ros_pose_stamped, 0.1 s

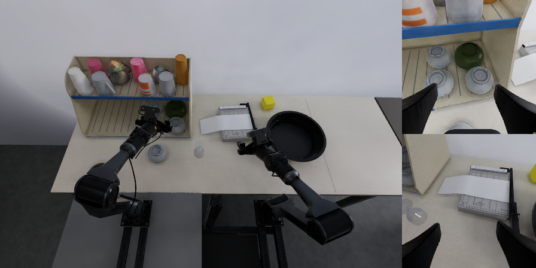R 277 -202 195, 72 28 -63, 33 -94 -4, 80. L 374 210 219, 77 -14 -62, -21 -98 -4, 81. Camera -181 33 1017, 52 -2 -86, -1 -100 2
right_pose: {position: {x: 0.2766, y: -0.2023, z: 0.1947}, orientation: {x: -0.892, y: -0.143, z: -0.418, w: 0.092}}
right_gripper: {position: 0.0797}
left_pose: {position: {x: 0.3745, y: 0.2100, z: 0.2193}, orientation: {x: 0.894, y: -0.104, z: 0.434, w: 0.027}}
left_gripper: {position: 0.0808}

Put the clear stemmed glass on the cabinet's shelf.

right_pose: {position: {x: 0.2742, y: -0.2305, z: 0.2137}, orientation: {x: -0.898, y: -0.110, z: -0.420, w: 0.071}}
right_gripper: {position: 0.0806}
left_pose: {position: {x: 0.3563, y: 0.1719, z: 0.2027}, orientation: {x: 0.887, y: -0.156, z: 0.431, w: 0.059}}
left_gripper: {position: 0.0796}
